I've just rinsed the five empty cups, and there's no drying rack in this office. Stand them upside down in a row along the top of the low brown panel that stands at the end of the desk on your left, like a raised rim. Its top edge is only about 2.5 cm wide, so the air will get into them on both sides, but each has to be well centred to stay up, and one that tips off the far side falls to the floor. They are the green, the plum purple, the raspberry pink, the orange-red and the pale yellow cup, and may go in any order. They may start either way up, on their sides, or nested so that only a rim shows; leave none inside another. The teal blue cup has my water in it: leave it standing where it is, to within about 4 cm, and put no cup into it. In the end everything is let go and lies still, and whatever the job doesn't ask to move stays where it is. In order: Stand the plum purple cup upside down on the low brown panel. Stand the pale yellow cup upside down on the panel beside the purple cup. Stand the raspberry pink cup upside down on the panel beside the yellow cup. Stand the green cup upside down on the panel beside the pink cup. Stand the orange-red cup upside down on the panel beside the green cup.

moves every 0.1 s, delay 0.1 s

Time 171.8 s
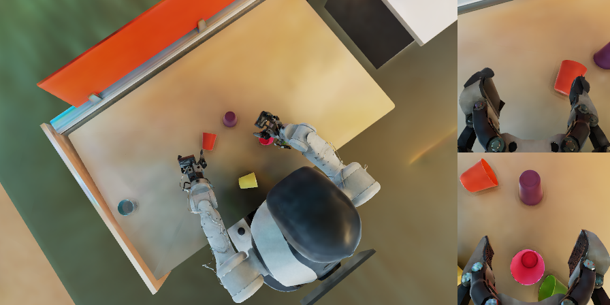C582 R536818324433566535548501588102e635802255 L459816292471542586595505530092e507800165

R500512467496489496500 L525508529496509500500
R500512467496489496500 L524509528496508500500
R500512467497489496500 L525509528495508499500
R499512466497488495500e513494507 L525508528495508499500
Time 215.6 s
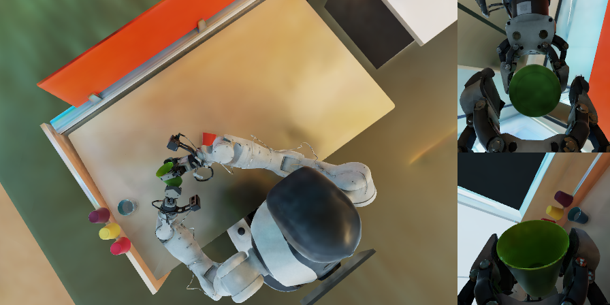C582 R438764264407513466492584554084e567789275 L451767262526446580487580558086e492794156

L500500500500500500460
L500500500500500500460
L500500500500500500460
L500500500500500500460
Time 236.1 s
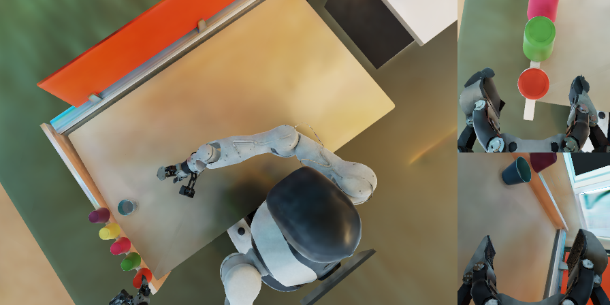C582 R430810259417538459450417524098e558763295 L401814146450570551572500570092e506744111

L511475486e520499499
L506487493e512506501
L500493498
L499498501
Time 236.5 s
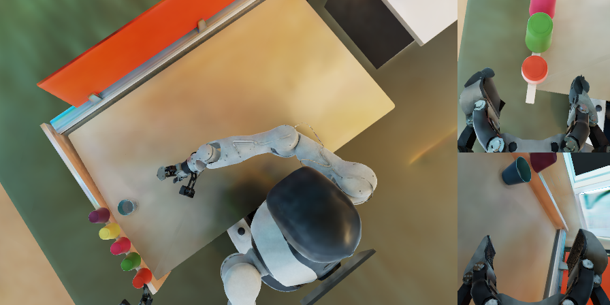C582 R430810259417538459450417524098e558763295 L405806142450570551571500570092e513741111

hold
hold
hold
hold
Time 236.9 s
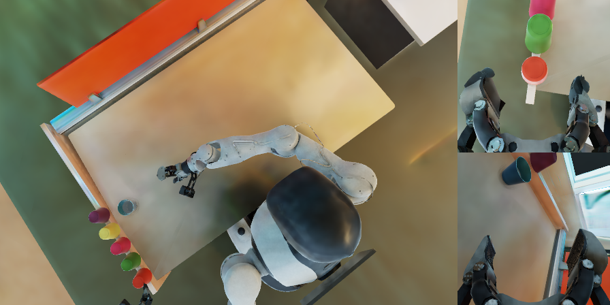C582 R430810259417538459450417524098e558763295 L405806142450570551571500570092e513742111

hold
hold
hold
hold
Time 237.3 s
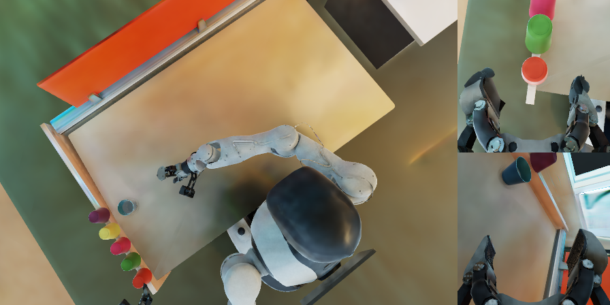C582 R430810259417538459450417524098e558763295 L405806142450570551572500570092e513742111

hold
hold
hold
hold
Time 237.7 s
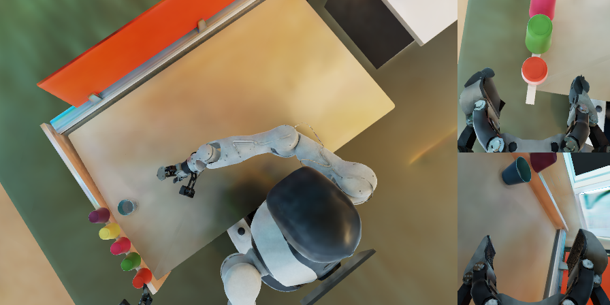C582 R430810259417538459450417524098e558763295 L405806142450570551571500570092e513742111

done
